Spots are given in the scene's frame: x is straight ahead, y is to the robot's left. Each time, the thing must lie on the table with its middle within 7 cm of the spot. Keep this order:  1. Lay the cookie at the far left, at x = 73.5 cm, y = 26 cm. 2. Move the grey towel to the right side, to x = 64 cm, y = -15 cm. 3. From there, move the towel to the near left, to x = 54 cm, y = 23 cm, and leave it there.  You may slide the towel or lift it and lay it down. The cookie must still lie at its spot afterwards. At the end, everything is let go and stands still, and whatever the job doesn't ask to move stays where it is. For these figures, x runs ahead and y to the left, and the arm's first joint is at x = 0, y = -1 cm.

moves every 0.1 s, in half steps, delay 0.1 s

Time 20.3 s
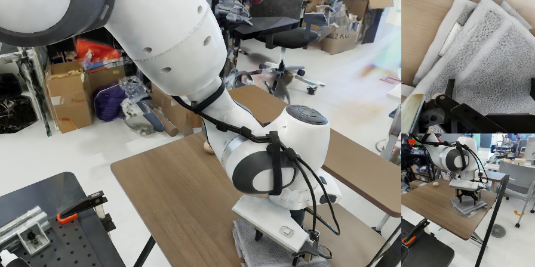C535 R541657361498600498426500567088e459513335

R464518553
R436518572
R411516583
R383514594
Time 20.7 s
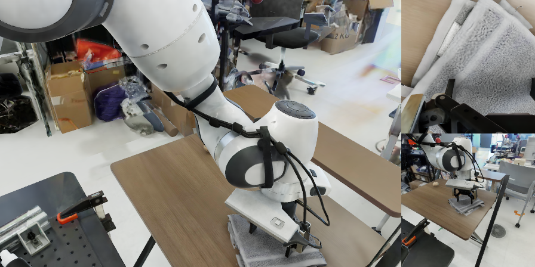C535 R537657370499600499425500567088e457512338

R365514601
R355514601
R351514599
R351514595
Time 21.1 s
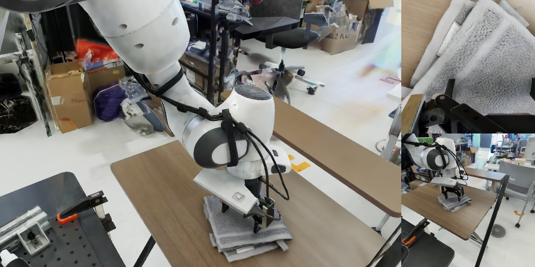C535 R519657386500600499425500566088e450508346

R353514593
R357514591
R359514591
R359514591
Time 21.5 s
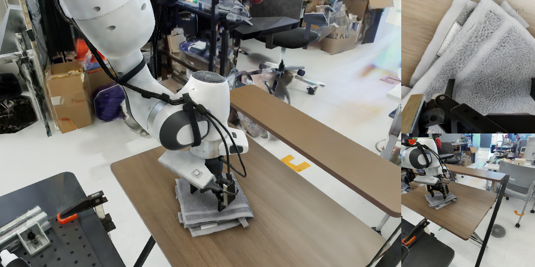C535 R500657402500600499425500566088e441505355

R361514593
R367514588
R373514584
R390514572
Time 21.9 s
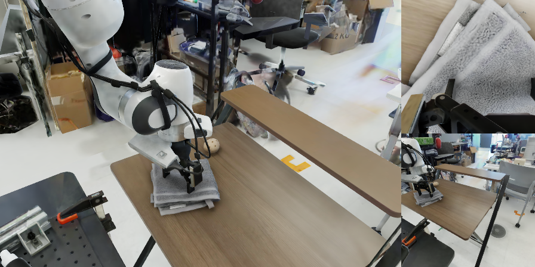C535 R480657417500600499425501566088e432504362

R406514561
R429514544
R447514534
R471504517
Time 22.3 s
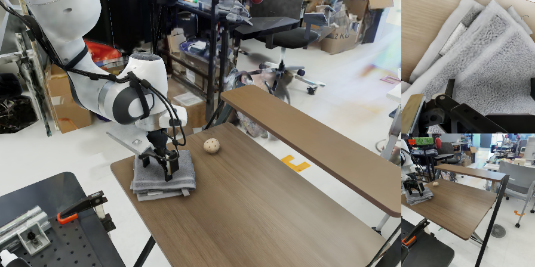C535 R468657426500600499425501566088e426504366

R486492506
R496470502
R498446500
R498414498
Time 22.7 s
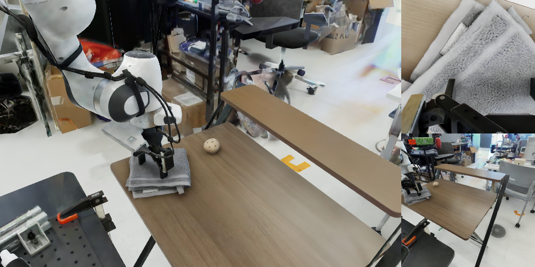C535 R467656428500600500425500566088e424502366

R494388492
R492372488
R489364484
R487378480
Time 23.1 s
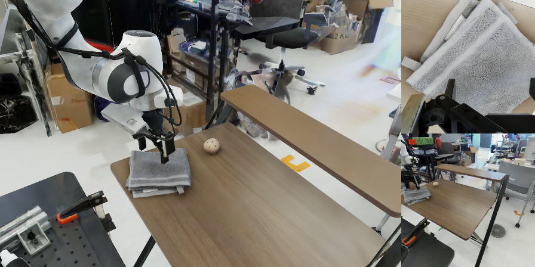C535 R468640430500600501425500567088e421494361

R487396478
R487434478
R487464480
R489488482
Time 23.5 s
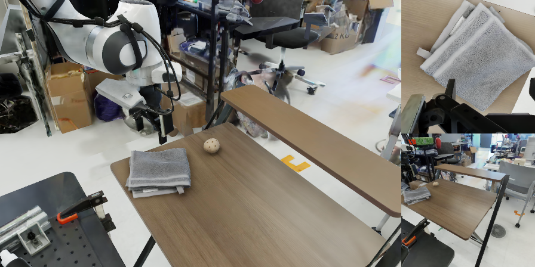C535 R467628429500600501425499567088e418486355

R492498486
R494498488
R496496492
R496496494
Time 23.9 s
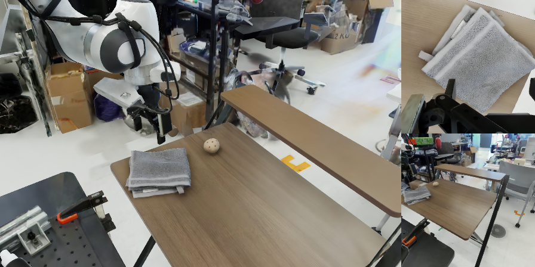C535 R466628428500600500425500567088e418485354

R496494496
R498494496
R500496498
R500498498
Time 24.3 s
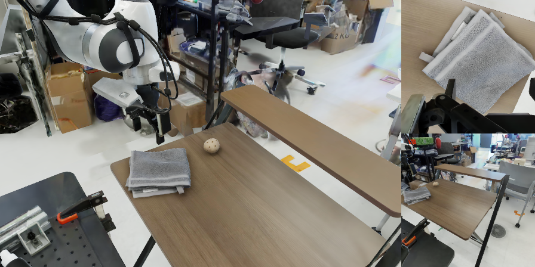C535 R466627428500600500425500567088e417484354

hold
hold
hold
hold
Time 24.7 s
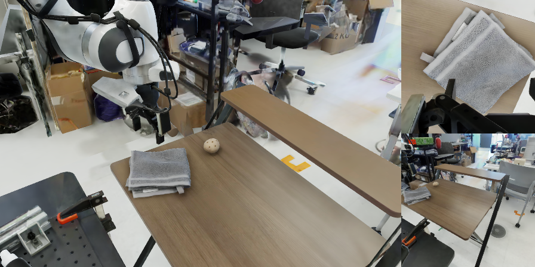C535 R466627427500600500425500567088e417484354

hold
hold
hold
hold
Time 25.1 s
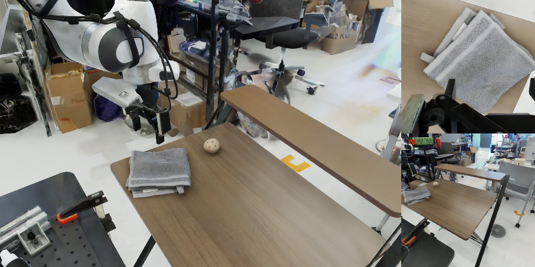C535 R466627427500600500425500567088e417484354

hold
hold
hold
hold
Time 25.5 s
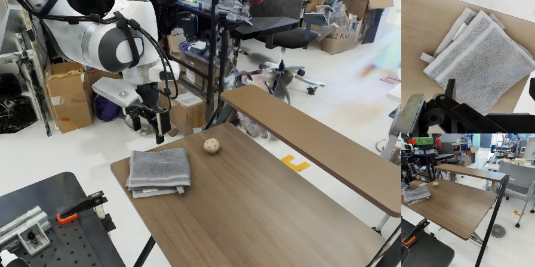C535 R466627427500600500425500567088e417484354

hold
hold
hold
hold
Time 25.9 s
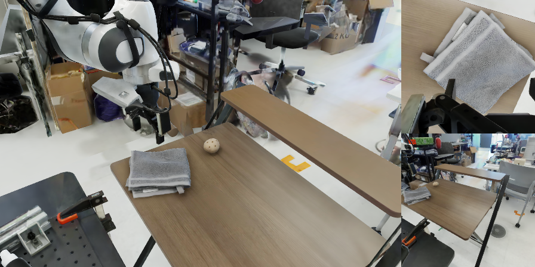C535 R466627427500600500425500567088e417484354

done
